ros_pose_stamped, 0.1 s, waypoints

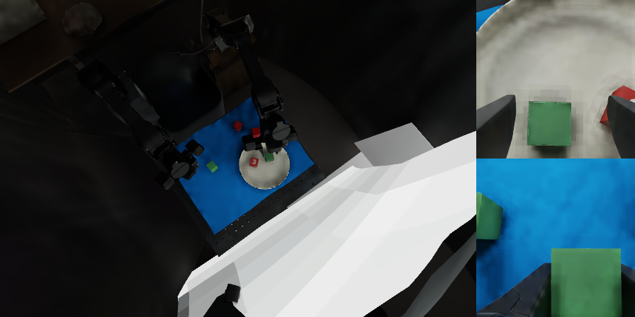R 477 -185 93, 39 9 -91, 23 -97 1, 25. L 590 95 96, 53 -23 -82, -38 -92 1, 45. Camera 681 -114 1046, -15 10 -98, 58 82 0
right_pose: {position: {x: 0.4771, y: -0.1851, z: 0.0930}, orientation: {x: -0.972, y: -0.115, z: -0.205, w: 0.020}}
right_gripper: {position: 0.0247}
left_pose: {position: {x: 0.5897, y: 0.0950, z: 0.0959}, orientation: {x: 0.935, y: -0.185, z: 0.296, w: 0.062}}
left_gripper: {position: 0.0454}

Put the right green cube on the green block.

right_pose: {position: {x: 0.4971, y: -0.1036, z: 0.0951}, orientation: {x: -0.968, y: -0.141, z: -0.206, w: 0.030}}
right_gripper: {position: 0.0148}
left_pose: {position: {x: 0.5895, y: 0.0951, z: 0.0957}, orientation: {x: 0.936, y: -0.180, z: 0.296, w: 0.059}}
left_gripper: {position: 0.0450}
